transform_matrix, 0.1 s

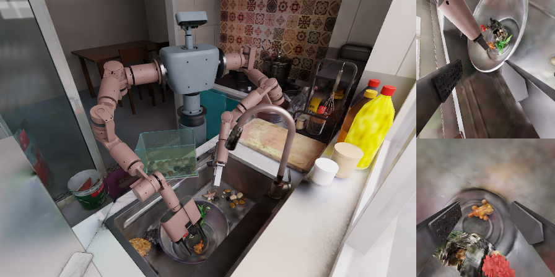R 658 -288 -133, 40 24 -89, 36 -93 -9, 76. L 527 -124 8, 60 -52 -61, -61 20 -76, 61. Camera 1101 -463 706, -73 38 -56, 46 89 0
right matrix: 0.844 0.359 0.399 0.658 0.284 -0.929 0.237 -0.288 0.456 -0.086 -0.886 -0.133; gripper: 0.076
left matrix: -0.516 -0.614 0.597 0.527 -0.833 0.199 -0.516 -0.124 0.198 -0.764 -0.614 0.008; gripper: 0.061

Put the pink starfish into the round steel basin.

right matrix: 0.841 0.367 0.397 0.655 0.294 -0.927 0.234 -0.291 0.454 -0.080 -0.887 -0.121; gripper: 0.077
